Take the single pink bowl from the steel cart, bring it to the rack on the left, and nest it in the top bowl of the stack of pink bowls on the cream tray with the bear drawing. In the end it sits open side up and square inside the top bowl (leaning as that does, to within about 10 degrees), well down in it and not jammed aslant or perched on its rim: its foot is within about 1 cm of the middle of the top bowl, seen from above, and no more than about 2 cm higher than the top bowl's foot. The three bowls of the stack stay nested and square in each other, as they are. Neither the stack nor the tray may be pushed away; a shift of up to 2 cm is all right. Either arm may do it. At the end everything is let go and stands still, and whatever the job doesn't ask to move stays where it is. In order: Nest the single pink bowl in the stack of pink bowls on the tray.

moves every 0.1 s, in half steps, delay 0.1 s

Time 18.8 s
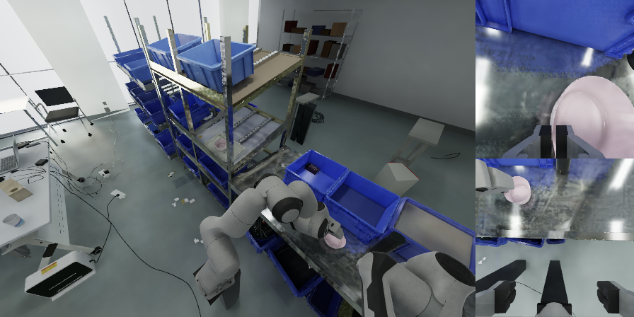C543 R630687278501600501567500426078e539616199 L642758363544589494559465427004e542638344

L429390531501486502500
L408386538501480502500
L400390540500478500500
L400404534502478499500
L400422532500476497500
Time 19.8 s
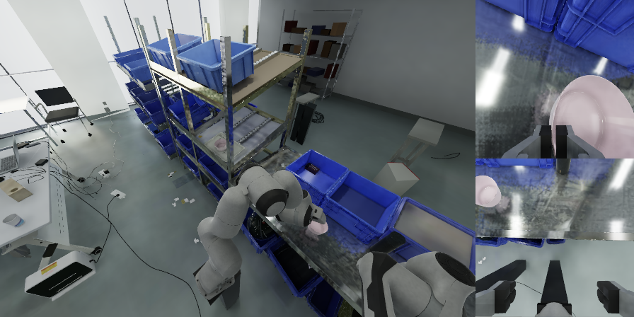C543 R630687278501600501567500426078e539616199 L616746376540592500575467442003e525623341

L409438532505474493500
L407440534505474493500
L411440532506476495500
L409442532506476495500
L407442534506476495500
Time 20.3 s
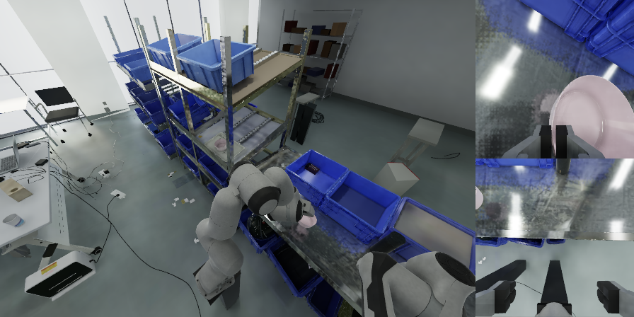C543 R630687278501600501567500426078e539616199 L600743383539592505583467455003e517618340

L410442534506476495500
L408442535506476495500
L405442538506474495500
L408444535506474495500
L408444535506474495500
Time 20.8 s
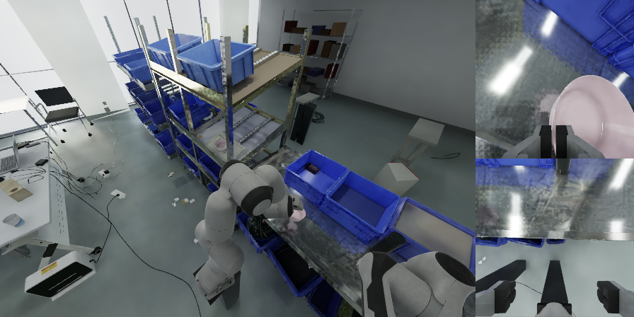C543 R630687278501600501567500426078e539616199 L585741390536593510589468467003e510614337

L408444535505474493500
L411444532503474495500
L411444532502472493500
L410444531502472493500
L413444531502474493500
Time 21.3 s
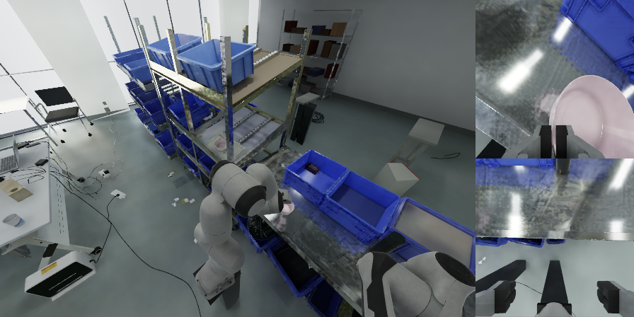C543 R630687278501600501567500426078e539616199 L568738398533593516593470480003e503611334

L412446530503474495500
L410446531503476495500
L414448530503476495500
L413448531503476495500
L413448531502476496500
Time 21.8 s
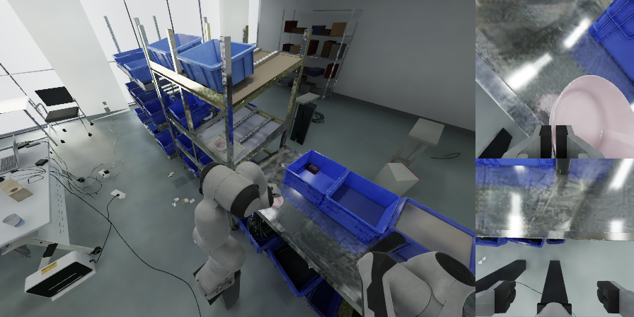C543 R630687278501600501567500426078e539616199 L551735407530593521595470496003e496610330

L416448528502476496500
L414448530503476495500
L413448531503474495500
L417450530505476496500
L416450531505476496500
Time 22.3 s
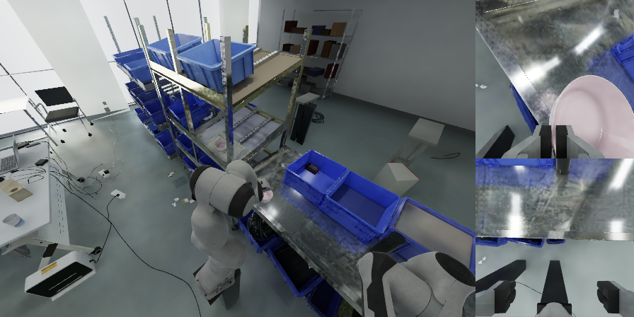C543 R630687278501600501567500426078e539616199 L536733413526594523595471509003e492609328

L416450531505474496500
L417450530505476496500
L417450530505476496500
L416450531505474496500
L420450533506476495500
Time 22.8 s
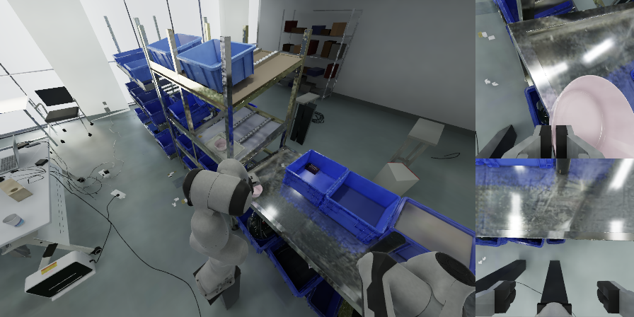C543 R630687278501600501567500426078e539616199 L519730421520594526593473525003e488608326

L420448536506476495500
L421446540506476495500
L425446542505476496500
L423446543505474496500
L422448544505474496500
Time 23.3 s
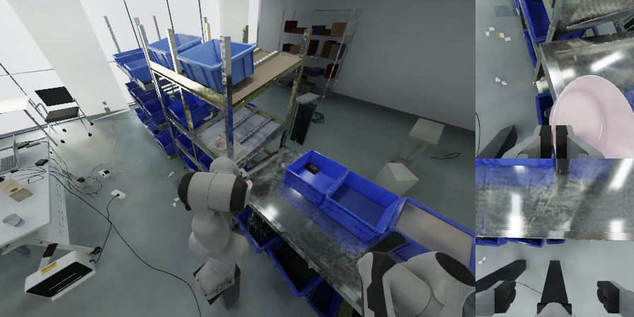C543 R630687278501600501567500426078e539616199 L502728427516595528589474538003e486608326

L425450545506476498500
L423452546506476498500
L422454550506476498500
L424458550503476497500
L421462556503476497500
